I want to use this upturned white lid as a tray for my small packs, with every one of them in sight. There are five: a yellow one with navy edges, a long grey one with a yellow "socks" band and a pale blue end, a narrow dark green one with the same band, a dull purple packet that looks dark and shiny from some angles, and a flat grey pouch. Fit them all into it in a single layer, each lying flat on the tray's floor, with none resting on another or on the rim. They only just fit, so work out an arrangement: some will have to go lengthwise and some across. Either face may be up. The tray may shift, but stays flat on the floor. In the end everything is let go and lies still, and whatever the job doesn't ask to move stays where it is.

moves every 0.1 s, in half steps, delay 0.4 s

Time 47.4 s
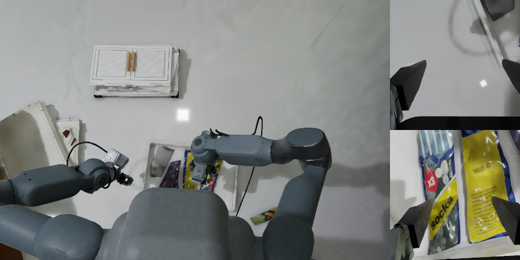C572 R507857317497600491406500535067e583734308 L425843314509598519586502449083e355710271

R609496442500532502500e590476395
R607496442498532502500
R607496448498534502500
R609498450500534502500
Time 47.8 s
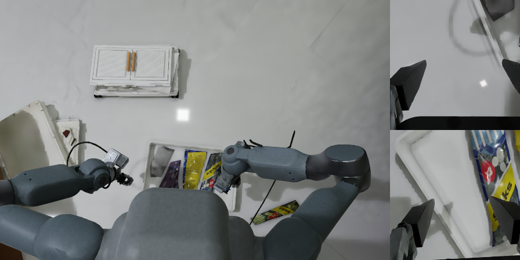C572 R534856306495600493420500560065e607728290 L425843314509598519586502449083e355710271

R611500448500534500500
R611504446498534500500
R611510448498534502500
R604514456500530500500e520468427
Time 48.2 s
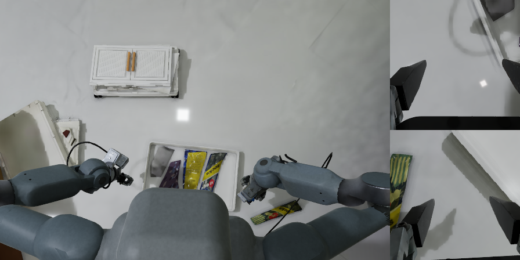C572 R558856296492600495437499578065e621720270 L425843314509598519586502449083e355710271

R596516462500528498500e513476443
R565510474500520500500
R549508483500512498500
R522504495500506500500
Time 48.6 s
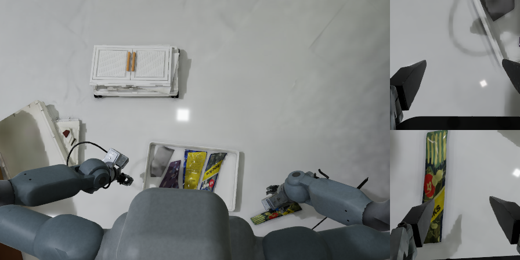C572 R580858286491599496457499590065e628712254 L425843314509598519586502449083e355710271

R508502500
hold
hold
hold
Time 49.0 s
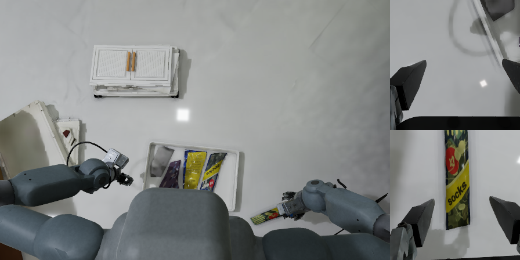C572 R589859282491600497466500594065e629709248 L425843314509598519586502449083e355710271

R498518498
R496538496
R496556492
R498564492
R500558492
R500550494
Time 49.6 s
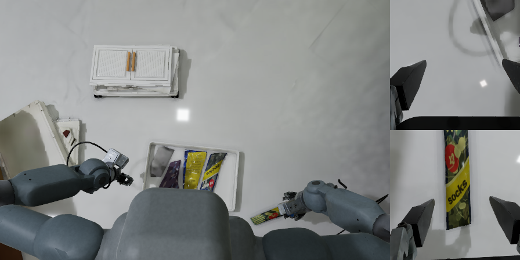C572 R589863282490599498467499594065e629711250 L425843314509598519586502449083e355710271

R500536496
R500526496
R500516496
R500512498
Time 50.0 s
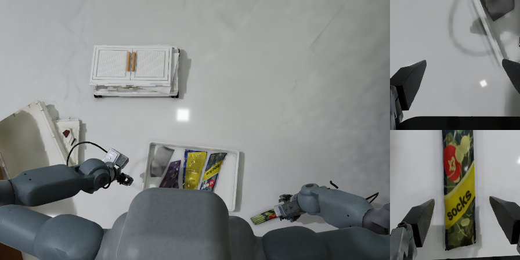C572 R588874282490599497467499594065e627718255 L425843314509598519586502449083e355710271

R500506500500500500462
R500502500500500500462
R498500498500500500472
R498500498500500500486
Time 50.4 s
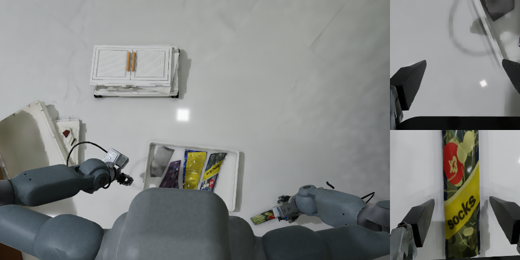C572 R588878281490599497467499594065e625721257 L425843314509598519586502449083e355710271

R498500498500500500486
R498500498500500500486
R496474500
R494450500
